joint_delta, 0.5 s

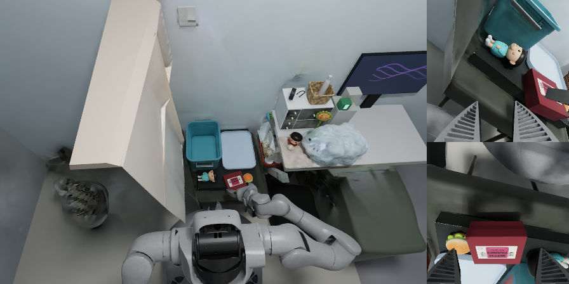R joints -75 -60 -7 -153 -84 44 65, 348 -147 79, 56 16 -81, -26 97 1, 119. L joints 102 16 46 -128 -28 -11 41, 263 -11 42, 81 -12 -58, 29 -78 56, 49. Camera -128 21 1352, 52 -3 -86, -5 -100 1

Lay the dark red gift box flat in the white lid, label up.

R568526424560457517472501 L500500500500500500500501
